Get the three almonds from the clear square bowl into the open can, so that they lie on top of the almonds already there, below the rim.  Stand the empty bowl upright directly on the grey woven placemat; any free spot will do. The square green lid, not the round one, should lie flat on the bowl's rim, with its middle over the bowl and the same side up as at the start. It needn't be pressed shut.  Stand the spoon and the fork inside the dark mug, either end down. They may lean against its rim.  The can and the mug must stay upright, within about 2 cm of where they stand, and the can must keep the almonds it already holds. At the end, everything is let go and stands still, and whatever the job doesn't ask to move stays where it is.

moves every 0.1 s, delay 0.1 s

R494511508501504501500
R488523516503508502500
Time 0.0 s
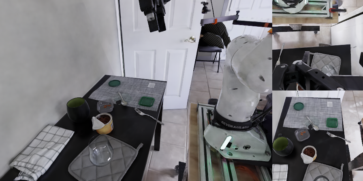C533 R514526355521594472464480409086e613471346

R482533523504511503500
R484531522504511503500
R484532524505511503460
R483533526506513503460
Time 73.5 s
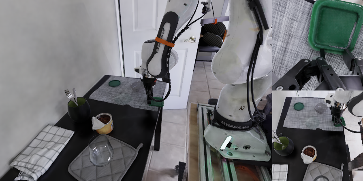C533 R512638433498600500499500400036e559478395

R480497510500515498500
R484501508500511498500
R490504506500507498500
R496504505500505498500
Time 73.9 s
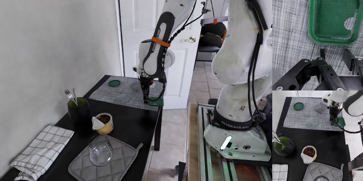C533 R509639435498600499489499401036e557479396

R499502504501504498500
R503499504501503498500
R506499503501502498500
R509499502
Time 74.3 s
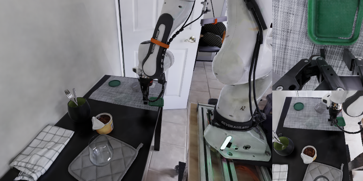C533 R509640435498600499488499401036e557480397

R511498501501500498500
R512498500
R515498498501498498500
R517498498501496498500
R518498497501496498500
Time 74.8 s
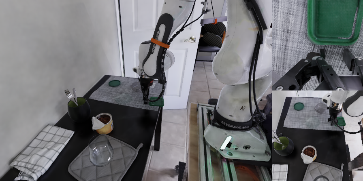C533 R509640435498600499488499401036e557480397

R517498497500497498500
R516498497500498498500
R514498497
R512498497
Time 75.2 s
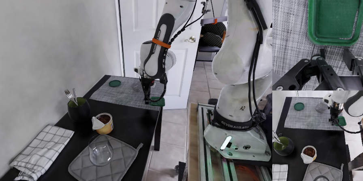C533 R511640435497600499490499400036e557480397

R511498497
R511498497
R510498497
R508498498
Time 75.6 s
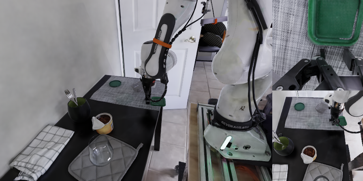C533 R512640435498600499491499400036e558479397

R505498498
R504498499
R502498500
hold
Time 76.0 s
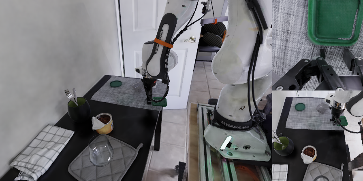C533 R514640434499600499492499400036e558479396

hold
R499498501
R498498501
R498499501
